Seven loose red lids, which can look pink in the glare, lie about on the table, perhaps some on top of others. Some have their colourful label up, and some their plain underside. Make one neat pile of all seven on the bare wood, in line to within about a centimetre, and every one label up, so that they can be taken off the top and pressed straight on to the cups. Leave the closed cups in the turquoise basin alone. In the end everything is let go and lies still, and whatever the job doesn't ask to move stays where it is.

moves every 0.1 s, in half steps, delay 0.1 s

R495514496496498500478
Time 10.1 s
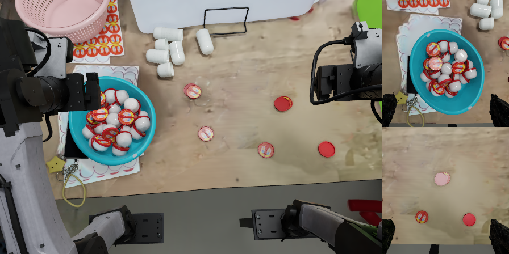C570 R576630321498590544600501504094 L437626315497588548600500505094

R490526492492498499478
R483552484486496498489
R474566480486494496500
R472570478486494496500
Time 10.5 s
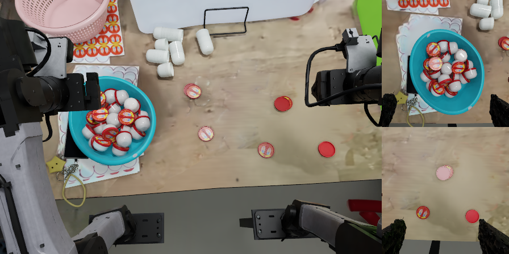C570 R574635320496592539600502506073 L437626315497588548600500505094

R475564477491496496500
R476558479495498496500
R476558479495498496500
R475560481493498495500
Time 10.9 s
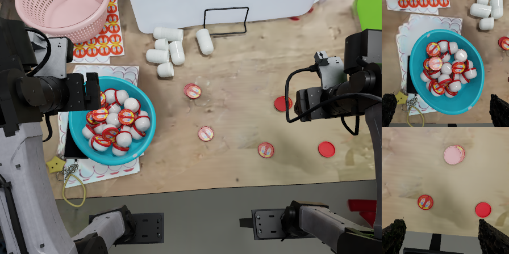C570 R569651315495596526599502512073 L437626315497588548600500505094

R478562484493500495500
R478562484493500495500
R479564483493500495500
R478566484493498495500
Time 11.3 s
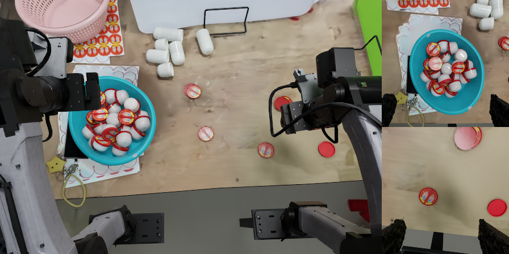C570 R564664311496599517599502515073 L437626315497588548600500505094

R478566484492498494500
R479568487491500496500
R479572487489500495500
R482580486487500495500
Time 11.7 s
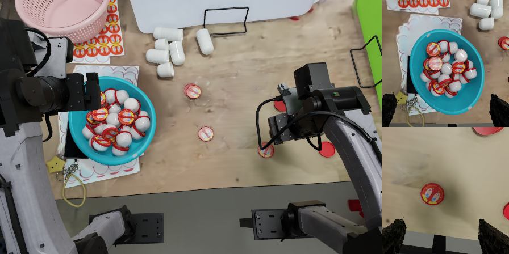C570 R560676307497599510598501519073 L437626315497588548600500505094

R482582486487500495500
R484574491491500496500
R487564495494502498500
R490552498
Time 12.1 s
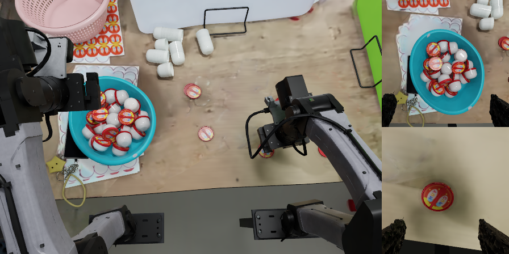C570 R557689304498600502598502521073 L437626315497588548600500505094

R492534499499502497500
R494530498
R495528496
R499530493
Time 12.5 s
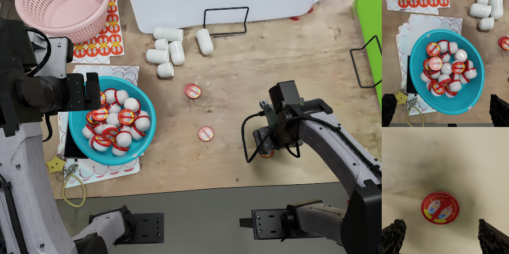C570 R556695305498600503598501521073 L437626315497588548600500505094

R499526491
R499522493
R499522493
R499522491
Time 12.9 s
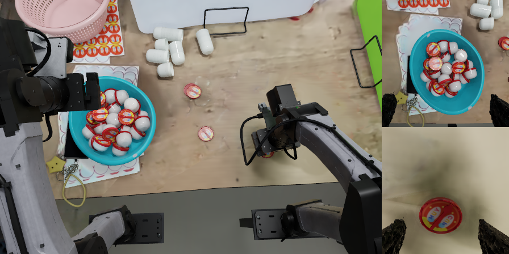C570 R556698305498600503598501521073 L437626315497588548600500505094

R500520489
R500514489
R499508491
R501506492
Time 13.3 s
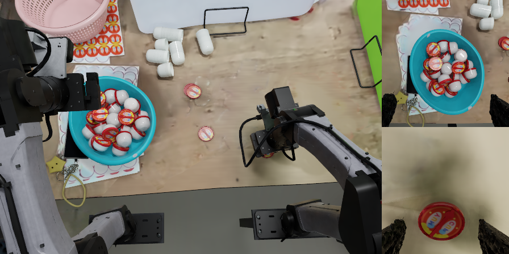C570 R555700305498600503598501521073 L437626315497588548600500505094

R502506490494502498500
R503506488494502498500
R503506488494502498500
R503504488
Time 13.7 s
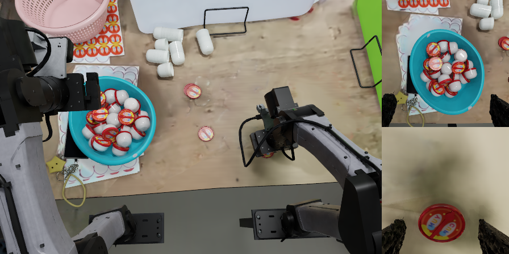C570 R555701305498600504598501521073 L437626315497588548600500505094

R502504490
R501502492
R501502492
R503500493
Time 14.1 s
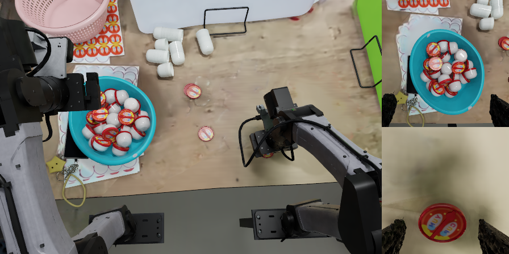C570 R555701305498600503598501520073 L437626315497588548600500505094

R503500493
R502500494
R502500494
hold
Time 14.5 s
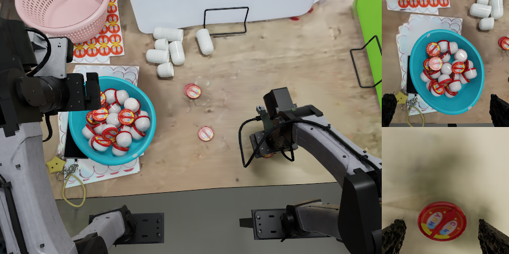C570 R555701304499600502598501520073 L437626315497588548600500505094

hold
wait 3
R500502500498500499500
R502508496496500498500
R502512494494500498500
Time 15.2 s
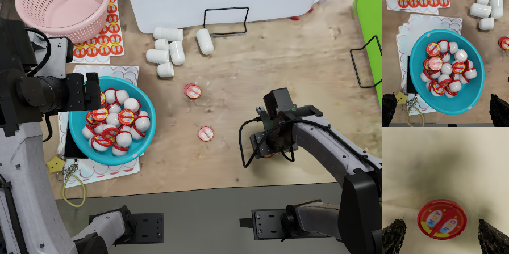C570 R555702303499600501598501520073 L437626315497588548600500505094

R501516492492500499500
R501516492490500498500
R501516492490500498500
R501518492490500498500
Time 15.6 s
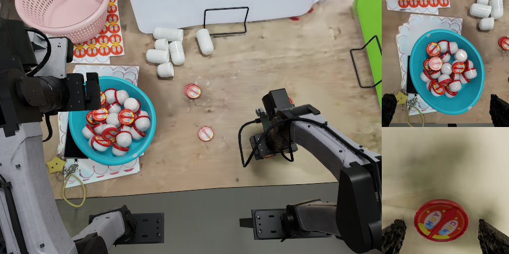C570 R556703302500600498598500520073 L437626315497588548600500505094

R500500500500500500500
hold
R500498500
hold
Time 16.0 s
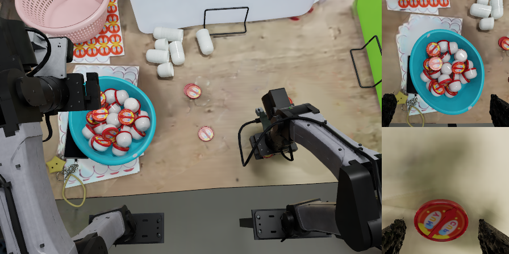C570 R556703302500600497598500520073 L437626315497588548600500505094

R500498500500500500465
R500498500500500500465
R498498499500500500482
R498498499500500500490
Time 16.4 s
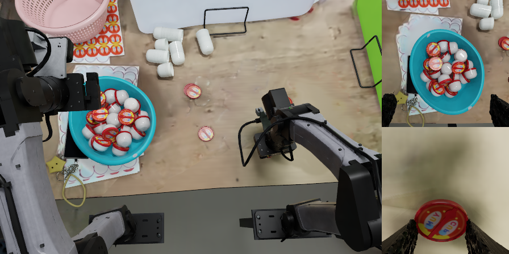C570 R556703302501600497598500520048 L437626315497588548600500505094

R498498499500500500490
R498498499500500500490
R499498502
R499500502
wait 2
R499476502
R499452502
R485416509
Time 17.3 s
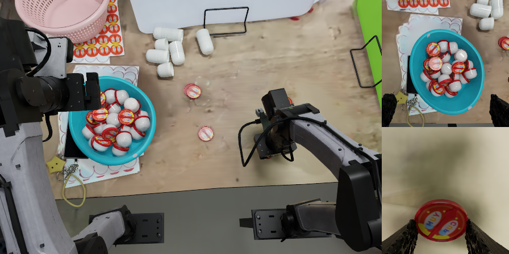C570 R556703301501600496598500520048 L437626315497588548600500505094

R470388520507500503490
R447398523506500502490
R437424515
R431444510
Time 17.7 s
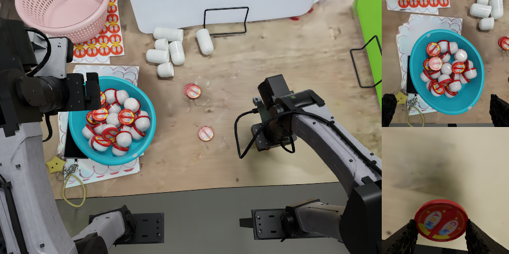C570 R550688305500600499598500522048 L437626315497588548600500505094

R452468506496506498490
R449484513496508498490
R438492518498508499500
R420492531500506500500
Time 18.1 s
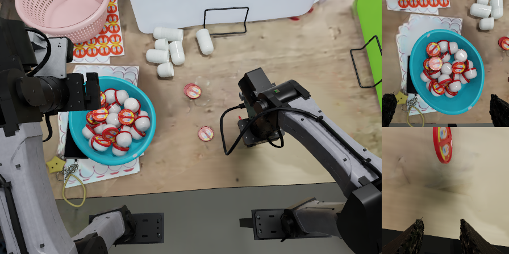C570 R541683306500600498597500523038 L437626315497588548600500505094

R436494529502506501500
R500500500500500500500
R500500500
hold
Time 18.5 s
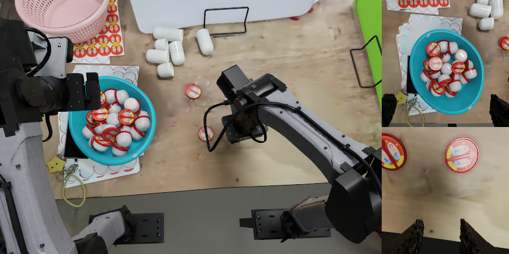C570 R533683307501600497597500523038 L437626315497588548600500505094

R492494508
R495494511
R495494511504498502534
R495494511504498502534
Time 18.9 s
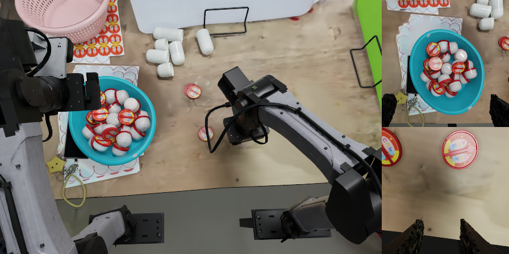C570 R533684307502600496597499523046 L437626315497588548600500505094

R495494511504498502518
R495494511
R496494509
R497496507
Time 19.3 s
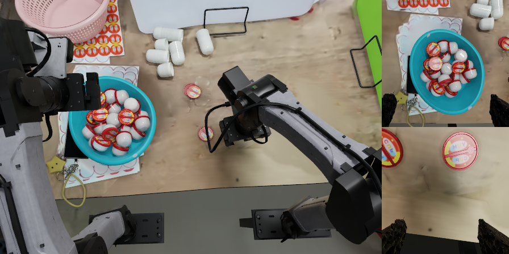C570 R533683307501600497597499523071 L437626315497588548600500505094

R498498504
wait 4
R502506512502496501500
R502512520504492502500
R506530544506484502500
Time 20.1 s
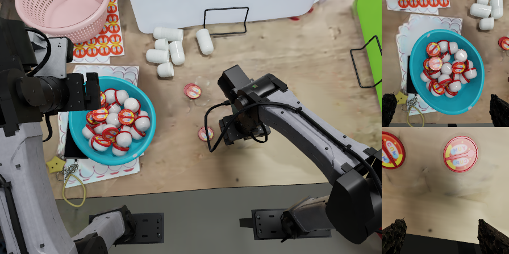C570 R533683308501600498597500525071 L437626315497588548600500505094

R508546564506478502500
R509544562506480502500
R506544559507482505500
R500538552508486506500
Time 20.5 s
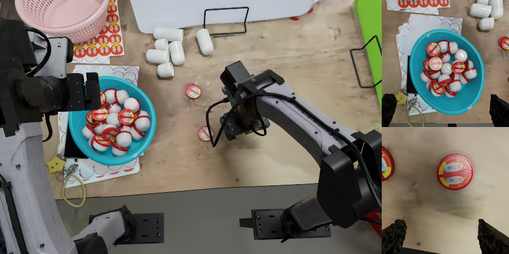C570 R534689314501600497594500533071 L437626315497588548600500505094

R500538548508488506500
R500538541507492505500
R500528530505494504500
R500528522
